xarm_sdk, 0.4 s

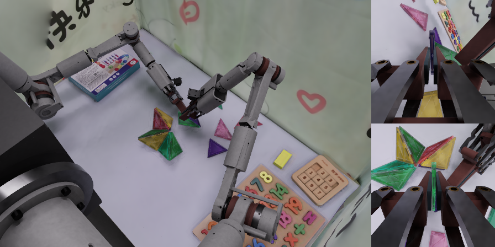R 447 3 90, -30 45 -84, 84 54 0, 5. L 476 21 49, -12 -91 -40, -53 -28 80, 5. Camera 55 -378 892, 39 37 -84, 68 -73 -1
right.set_servo_cartesian([447.0, 2.6, 89.7, -179.7, -32.6, 122.7])
right.set_gripper_position(54)
left.set_servo_cartesian([476.4, 20.7, 49.1, 116.3, -26.3, -20.1])
left.set_gripper_position(50)

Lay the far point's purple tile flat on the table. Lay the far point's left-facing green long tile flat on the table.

right.set_servo_cartesian([432.4, -8.0, 88.4, -193.2, -32.0, 129.7])
right.set_gripper_position(0)
left.set_servo_cartesian([476.5, 21.4, 48.6, 116.5, -26.1, -20.1])
left.set_gripper_position(0)
